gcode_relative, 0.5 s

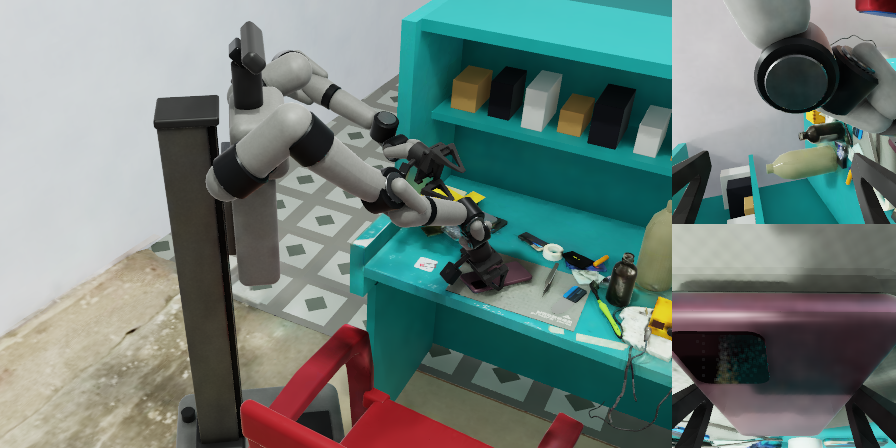R 601 32 16, 40 9 -91, -26 97 -2, 78. L 497 72 273, 57 -78 -25, -14 21 -97, 90. Base. Camera 32 -1476 1248, 10 82 -56, 99 -12 0

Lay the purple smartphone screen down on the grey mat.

T1 G91 G1 X-0.7 Y1.5 Z0.0 A0.5 B0.1 C-0.1 S37.1
T2 G91 G1 X-1.4 Y0.2 Z-2.2 A0.3 B0.3 C-0.2 S90.0
